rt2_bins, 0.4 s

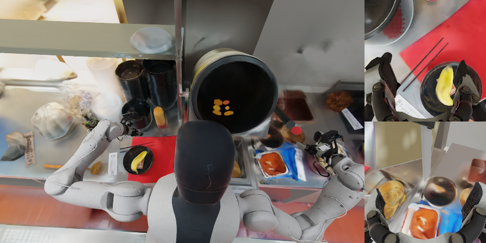R 356 -551 527, 85 46 -25, 47 -88 -1, 121. L 453 361 314, 47 -32 -82, -50 -86 6, 88. Camera -116 37 1331, 54 3 -84, 7 -100 1

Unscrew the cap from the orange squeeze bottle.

0 128 128 128 128 128 128 0 160 105 168 128 125 82 68
